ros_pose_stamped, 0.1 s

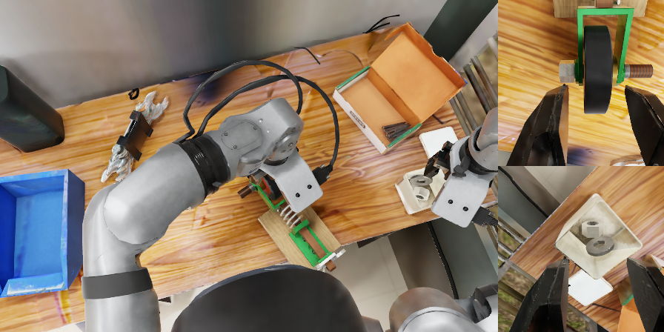R 176 -319 97, -1 0 -100, 68 73 -1, 43. L 268 -65 83, 1 1 -100, -34 94 0, 42. Camera 87 15 698, 30 -8 -95, -27 -96 0
right_pose: {position: {x: 0.1755, y: -0.3187, z: 0.0975}, orientation: {x: -0.368, y: -0.930, z: 0.004, w: 0.006}}
right_gripper: {position: 0.0427}
left_pose: {position: {x: 0.2681, y: -0.0652, z: 0.0835}, orientation: {x: -0.174, y: 0.985, z: 0.003, w: 0.006}}
left_gripper: {position: 0.0419}

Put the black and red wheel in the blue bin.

right_pose: {position: {x: 0.1771, y: -0.3183, z: 0.1050}, orientation: {x: -0.369, y: -0.929, z: -0.001, w: 0.003}}
right_gripper: {position: 0.0421}
left_pose: {position: {x: 0.2673, y: -0.0649, z: 0.0777}, orientation: {x: -0.174, y: 0.985, z: 0.003, w: 0.005}}
left_gripper: {position: 0.0418}
